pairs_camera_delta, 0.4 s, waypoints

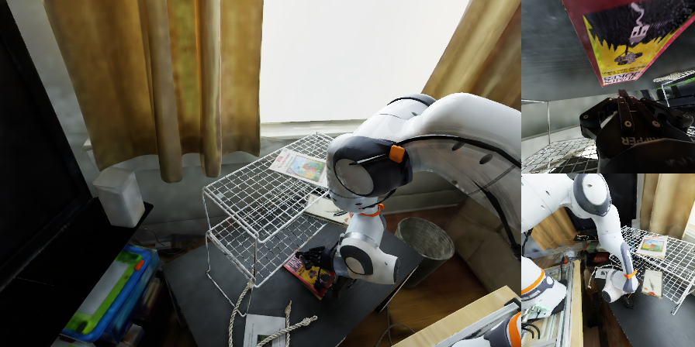R 144 305 946, -68 10 73, -68 28 -68, 5. Camera 868, 7 -78 -62

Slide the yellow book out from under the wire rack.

position x=-47 y=-3 z=+33 rotation rx=+0.2 ry=+1.8 rz=+1.0 grip=-4
